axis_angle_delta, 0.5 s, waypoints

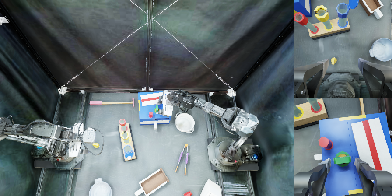R 240 -67 149, 2 40 -92, 100 -5 1, 48. L -7 283 268, 0 -41 -91, -100 0 0, 58. Camera -223 13 1228, 44 -1 -90, 1 -100 2

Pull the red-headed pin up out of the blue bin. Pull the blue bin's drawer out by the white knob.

right position: -0.2 0.2 4.5; rotation: -0.50 -0.27 0.82 6.0; gripper: 3.6
left position: -4.9 -6.0 0.7; rotation: 0.48 -0.41 -0.78 13.8; gripper: 4.2
